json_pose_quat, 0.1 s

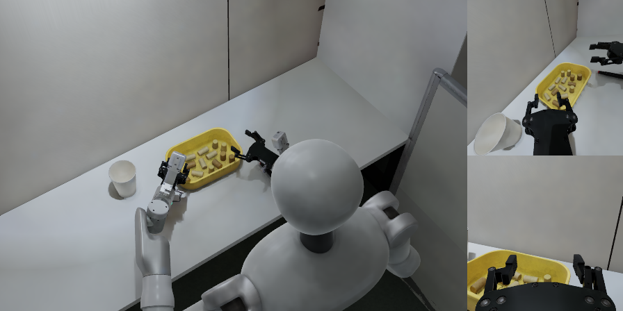R 545 -129 144, 92 38 5, 38 -92 4, 71. L 574 95 137, 72 -61 -33, -68 -70 -21, 49. Camera -460 494 1695, 51 -30 -81, -51 -86 0
{"right": {"position": [0.545, -0.129, 0.144], "rotation": [0.128, -0.673, -0.148, -0.713], "gripper": 0.071}, "left": {"position": [0.574, 0.095, 0.137], "rotation": [0.136, 0.731, -0.361, 0.563], "gripper": 0.049}}

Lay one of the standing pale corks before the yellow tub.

{"left": {"position": [0.577, 0.105, 0.136], "rotation": [0.148, 0.758, -0.410, 0.485], "gripper": 0.048}}
